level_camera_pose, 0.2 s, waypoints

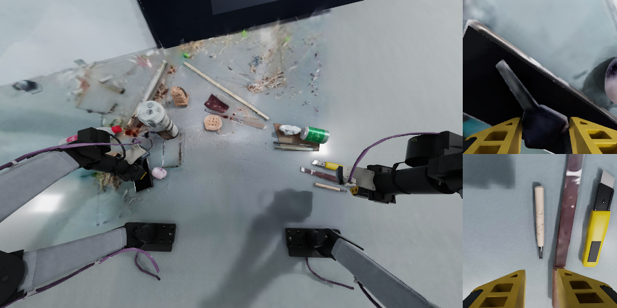R 395 448 21, -1 100 -2, 24 2 97, 21. L -410 542 88, 2 100 0, 85 -1 -52, 35. Camera 571, -2 96 28, 100 2 0
R599612255499600498524502597021 L398635272502600500585499448035

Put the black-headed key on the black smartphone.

R599612255499600499524501597021 L398635272500600500585500447032
